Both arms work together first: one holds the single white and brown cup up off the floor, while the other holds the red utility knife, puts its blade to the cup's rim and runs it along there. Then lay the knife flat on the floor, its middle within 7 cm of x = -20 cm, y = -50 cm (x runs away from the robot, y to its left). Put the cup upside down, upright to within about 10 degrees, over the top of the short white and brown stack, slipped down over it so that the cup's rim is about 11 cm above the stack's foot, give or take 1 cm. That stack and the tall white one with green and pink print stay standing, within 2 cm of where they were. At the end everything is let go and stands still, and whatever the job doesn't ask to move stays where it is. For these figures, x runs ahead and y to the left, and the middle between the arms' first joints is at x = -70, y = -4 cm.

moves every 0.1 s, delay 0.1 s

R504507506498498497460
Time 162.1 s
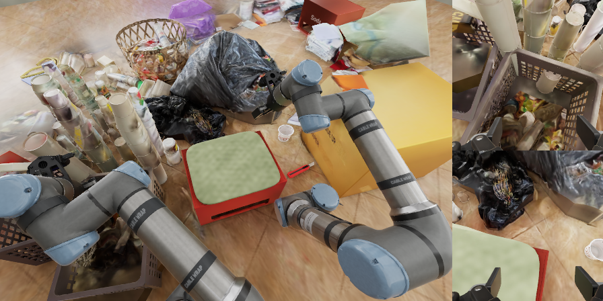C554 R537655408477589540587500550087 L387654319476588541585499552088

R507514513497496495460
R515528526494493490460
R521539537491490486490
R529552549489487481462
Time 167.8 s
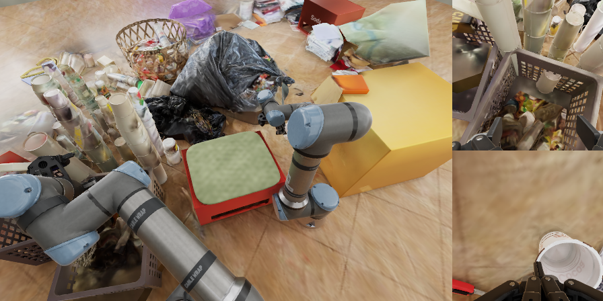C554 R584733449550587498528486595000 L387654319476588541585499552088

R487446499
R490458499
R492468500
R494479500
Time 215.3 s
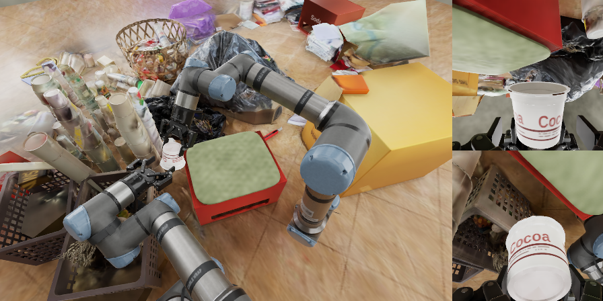C554 R449657360467575443587500450072 L445657350545535582412500548088

R486504578504525493490 L491491484
R484504592505529491490 L495494490
R483505601506532490490 L497496495
R483505607506533490490 L499497497
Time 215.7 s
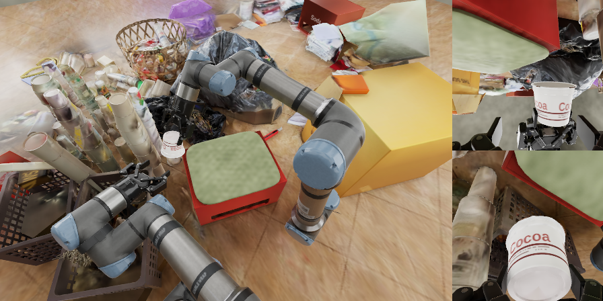C554 R445658377462579452576497435072 L442655345545534582412500548088

R481509603506534490490 L499497499
R479513599506534490490 L500498499
R475524584506533490490 L500498500
R471533572506533491490 L500498500
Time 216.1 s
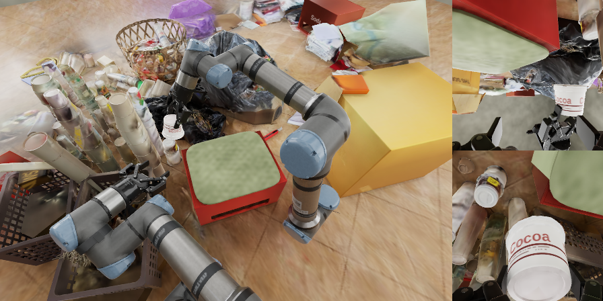C554 R441660401458584467554495416072 L442655345545534582412500548088

R467544553506531491490 L500498500
R464553538506530491490 L500498500
R461559524505528492490 L500498500
R461564514505527492490 L500498500
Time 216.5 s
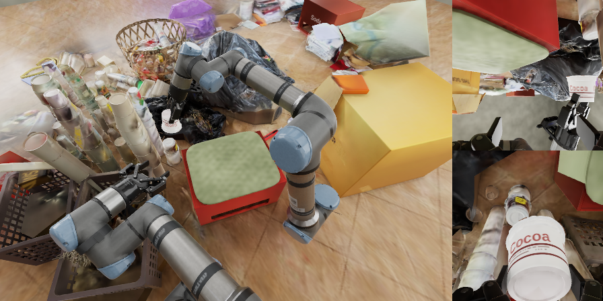C554 R434667415458589481533496406072 L442655345545534582412500548088

R463563508504524493490 L500498500
R466562505504522494490
R475556503503516495490
R482552501502511497490
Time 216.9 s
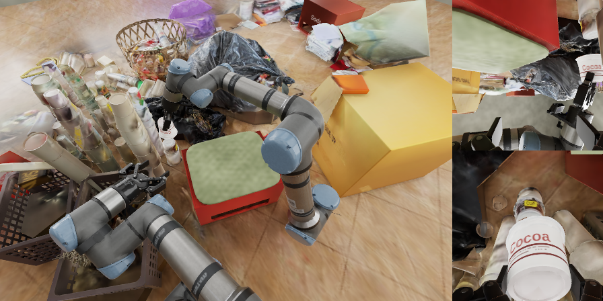C554 R424684418461592495510499400072 L442654345545534582412500548088

R490542500501506498490
R494533500500503499490
R497522500
R499514500
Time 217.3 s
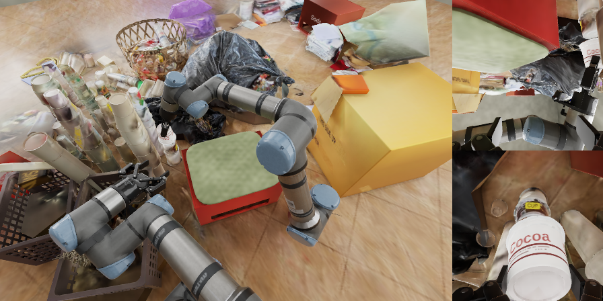C554 R421694419463593499503500400072 L442654345545534582412500548088

R499508500
R500505499
R500503499
R500502499
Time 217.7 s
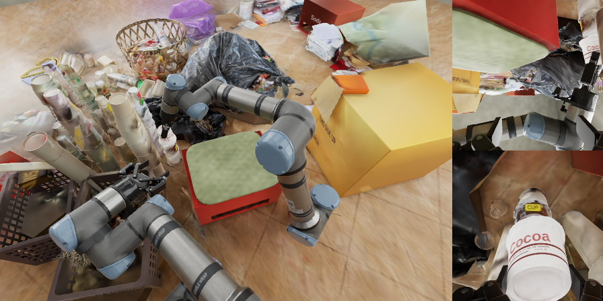C554 R421697419463593499502500400071 L442654345545534582412500548088

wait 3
R500510500
R500518500
R500527500
R500533500
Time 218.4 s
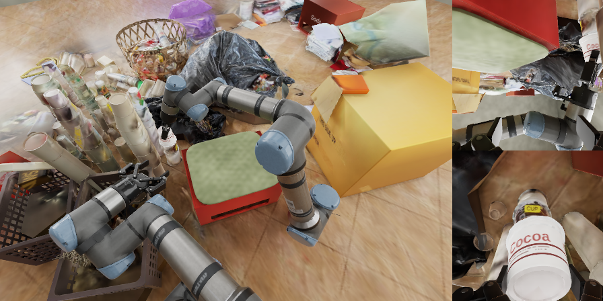C554 R421699418463593499502499400071 L442654345545534582412500548088

R500534500
R500532500
R500528500
R500524500
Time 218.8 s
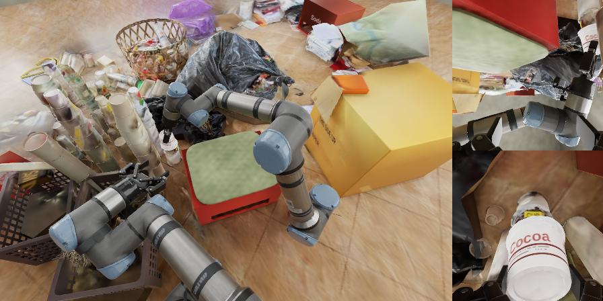C554 R421707418463593499502499400071 L442654345545534582412500548088

R500520500
R500518500
R500513500
R500508500
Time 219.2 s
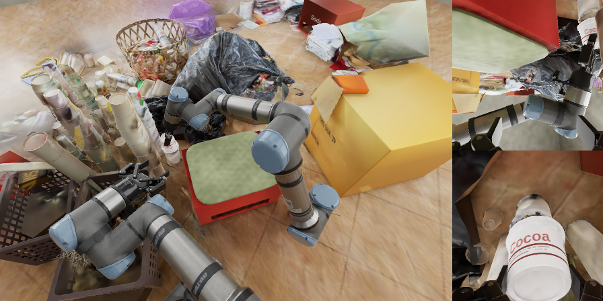C554 R421712418463593499502499400071 L442654345545534582412500548088

R500505501
R500502501
hold
hold
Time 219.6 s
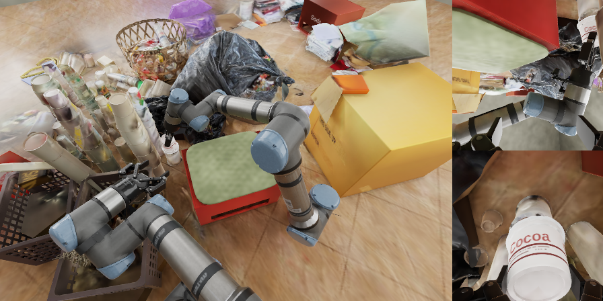C554 R421713418463593499502499400071 L442654345545534582412500548088

R500500500501501500514
R501500500501501500512
R501489500501501500512
R500478500500500500512
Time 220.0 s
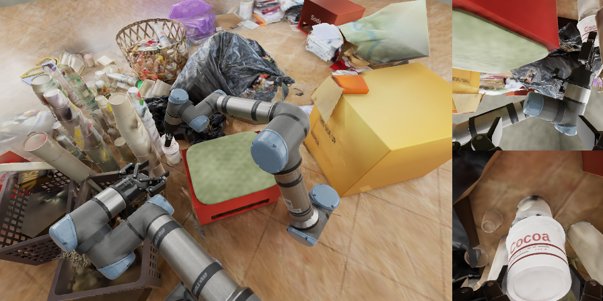C554 R421714419463593499502500400072 L442654345545534582412500548088

R504457500500500500510
R507438501
R519425502
R531416503
